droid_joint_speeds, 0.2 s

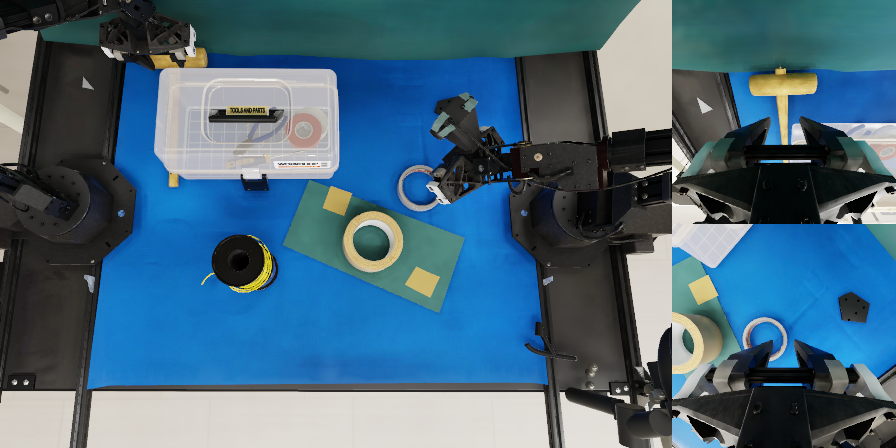R joints -9 -18 60 -28 28 55, 88 -218 58, 28 32 -90, 74 -67 -1, 34. L joints 60 0 33 2 53 -34, 281 311 76, 8 0 -100, 3 -100 1, 50. Camera -175 10 793, 20 -4 -98, 0 -100 4

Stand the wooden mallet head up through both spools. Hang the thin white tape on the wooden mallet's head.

[0.00, 0.00, 0.00, 0.00, 0.00, 0.00, 0.44, 0.00, 0.00, 0.01, 0.00, -0.01, 0.00, 0.19]
